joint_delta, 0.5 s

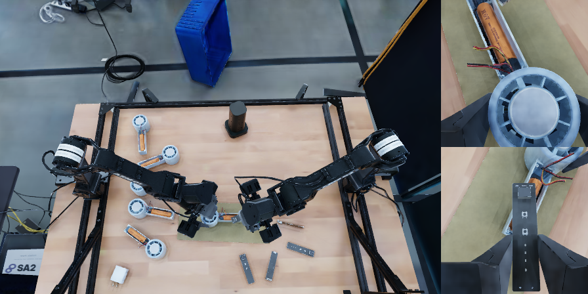R joints 22 100 67 -34 11 -6, -108 -77 93, 4 43 -90, 90 37 21, 19. L joints -11 104 54 -6 8 13, -104 49 44, -24 -52 -82, -90 44 -1, 59. Camera -307 14 1035, 42 -1 -91, -2 -100 0

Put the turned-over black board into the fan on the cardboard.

R505527414707528769486 L500500500500500500485
